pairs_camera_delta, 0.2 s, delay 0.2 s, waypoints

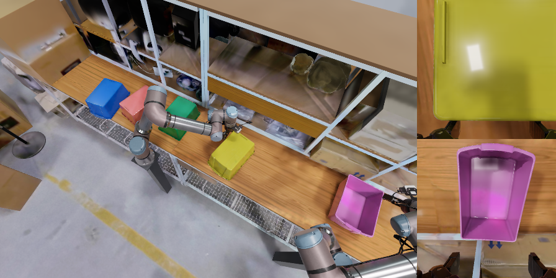R 955 322 1049, 22 8 97, -86 -45 24, 87. L 150 -27 1566, 0 48 88, -66 65 -36, 88. Camera 1479, 0 -48 -88

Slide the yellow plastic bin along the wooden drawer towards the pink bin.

L: position x=+30 y=+12 z=-7 rotation rx=+0.0 ry=+1.7 rz=+3.2
